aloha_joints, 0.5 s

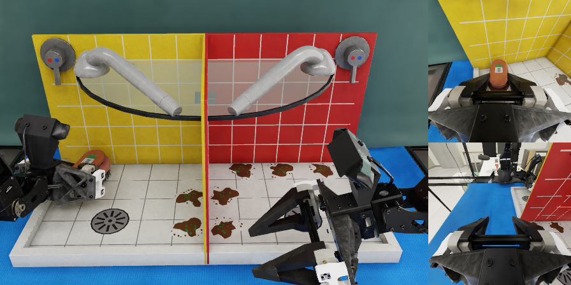R joints 12 0 57 17 -40 -10, -45 -54 130, 0 95 -31, 100 0 1, 61. L joints 12 16 68 -66 -68 6, 229 251 58, 92 -23 -33, -24 -97 0, 45. Camera -407 -1 508, 85 1 -52, 0 -100 0
[0.205, 0.278, 1.178, -1.151, -1.190, 0.108, 0.71, 0.214, 0.007, 0.997, 0.304, -0.697, -0.172, 0.98]

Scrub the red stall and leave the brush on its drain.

[0.249, 0.299, 1.052, -0.938, -1.096, 0.179, 0.00, 0.214, 0.007, 0.997, 0.304, -0.697, -0.172, 1.00]
